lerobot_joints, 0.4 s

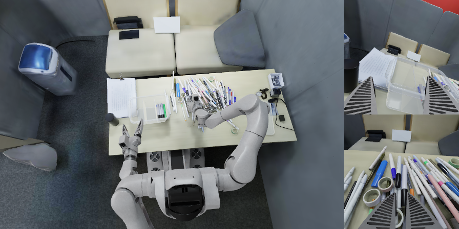R joints 33 -31 -157 -121 122 37 -44, 575 -130 40, 71 9 -70, 13 -99 0, 22. L joints 141 -18 -10 -167 -18 31 -11, 354 272 207, 93 3 -37, 15 -94 31, 119. Camera 33 34 1272, 32 -1 -95, -6 -100 -1
{"right_j1.pos": 33.0, "right_j2.pos": -30.9, "right_j3.pos": -157.1, "right_j4.pos": -120.6, "right_j5.pos": 122.4, "right_j6.pos": 37.1, "right_j7.pos": -44.0, "right_grip.pos": 18, "left_j1.pos": 140.6, "left_j2.pos": -18.2, "left_j3.pos": -10.2, "left_j4.pos": -167.0, "left_j5.pos": -17.8, "left_j6.pos": 30.7, "left_j7.pos": -10.5, "left_grip.pos": 99}

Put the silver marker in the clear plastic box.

{"right_j1.pos": 31.3, "right_j2.pos": -31.2, "right_j3.pos": -156.7, "right_j4.pos": -119.4, "right_j5.pos": 121.5, "right_j6.pos": 36.9, "right_j7.pos": -44.2, "right_grip.pos": 18, "left_j1.pos": 140.6, "left_j2.pos": -18.2, "left_j3.pos": -10.2, "left_j4.pos": -167.0, "left_j5.pos": -17.8, "left_j6.pos": 30.7, "left_j7.pos": -10.5, "left_grip.pos": 99}
